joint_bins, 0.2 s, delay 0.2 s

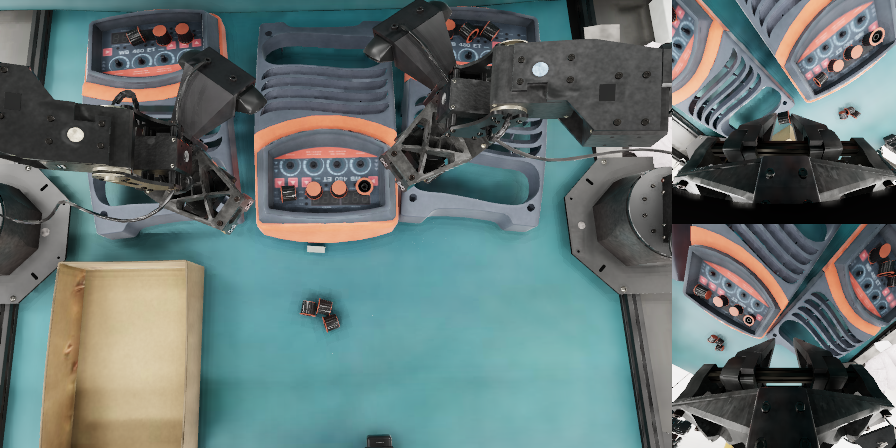R joints -9 -5 22 -7 67 49, 68 -136 155, 12 8 -99, 58 -81 0, 31. L joints 1 -5 25 7 66 -55, 29 136 139, 12 -8 -99, -60 -80 -1, 21. Camera -128 -12 675, 20 -2 -98, -2 -100 1

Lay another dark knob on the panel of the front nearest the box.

140 135 119 126 132 144 126 142 121 134 127 127 144 24
